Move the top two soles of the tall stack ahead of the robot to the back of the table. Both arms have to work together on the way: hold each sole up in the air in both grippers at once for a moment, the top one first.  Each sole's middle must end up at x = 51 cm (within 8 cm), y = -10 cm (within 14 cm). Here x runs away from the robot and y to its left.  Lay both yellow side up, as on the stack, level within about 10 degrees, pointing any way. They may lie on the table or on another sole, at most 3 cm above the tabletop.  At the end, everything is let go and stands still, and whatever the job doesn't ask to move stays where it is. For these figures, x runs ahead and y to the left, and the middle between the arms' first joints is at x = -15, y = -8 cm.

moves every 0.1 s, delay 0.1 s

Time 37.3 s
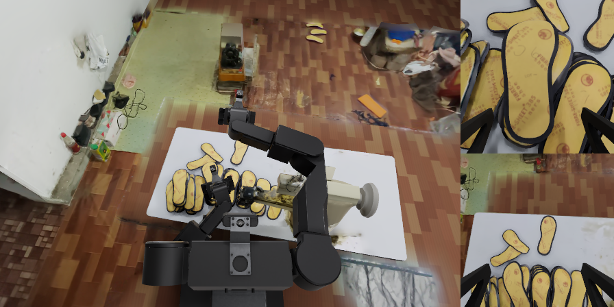C560 R513735430500584555599505491099e574695371 L491801384487583554595495531097e452787307

L498502495
L496500498
L496499498
L496500498
L496500499
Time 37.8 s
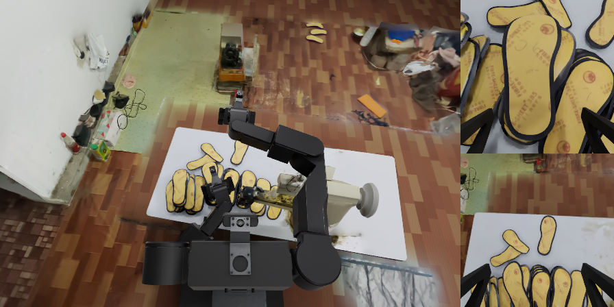C560 R513735430500584555599505491099e574695371 L492801383488584553595494532097e454788305

L496501498
L497500499
hold
hold
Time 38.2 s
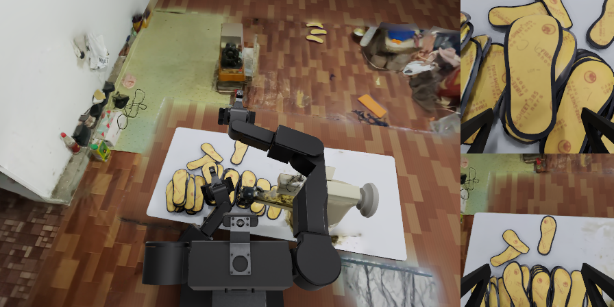C560 R513735430500584555599505491099e574695371 L491801383487584554594494533097e454788305

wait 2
L498506500498500500489
L497510499496500499489
L496513499495500499494
L496512500495500500500
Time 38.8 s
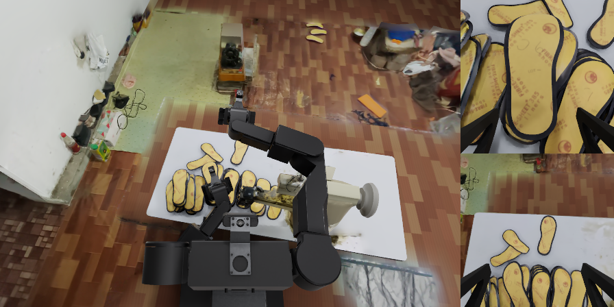C560 R513735430500584555599505491099e574695371 L491802382489585552594492533086e454788304

L495513500495500501500e503501495
L496510501497501501500e504502495
L499511498496499499489
L504511498495500498489
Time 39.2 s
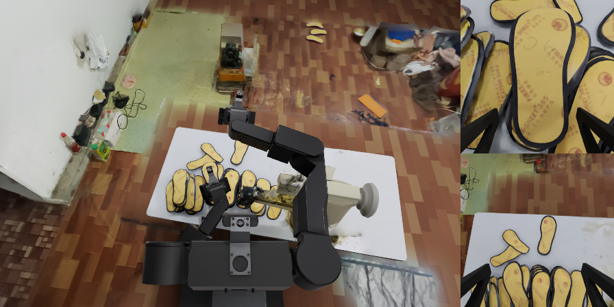C560 R513735430500584555599505491099e574695371 L488806383487586549594495533082e454789303

L503509499496501499494
L502505501
L502503501
L502503500
